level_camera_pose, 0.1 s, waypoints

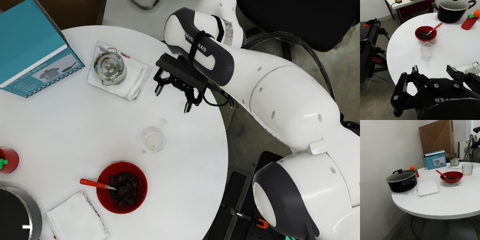R -28 960 211, -36 71 -60, -85 1 53, 89. Camera 1106, 0 99 17, 100 0 0
R493740303464571440415501553089

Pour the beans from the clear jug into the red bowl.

R492740302462571441416500554089
